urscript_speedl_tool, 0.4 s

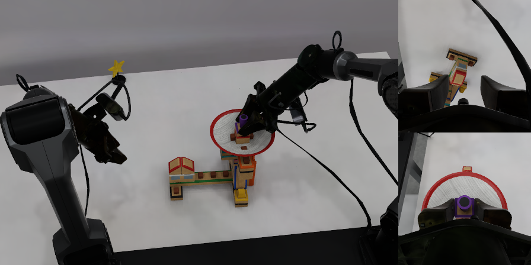R 101 832 795, -65 76 -8, -12 1 99, 30. L -190 870 748, 52 83 17, -43 9 90, 43. Camera 1047, 0 73 68, 100 0 0

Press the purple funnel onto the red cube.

speedl(in_tool([-0.016, -0.003, 0.014, 0.01, -0.03, 0.08]), a=5) # right
rq_move(255) # right
speedl(in_tool([0.000, 0.000, 0.000, 0.00, 0.00, 0.00]), a=5) # left
rq_move(142) # left
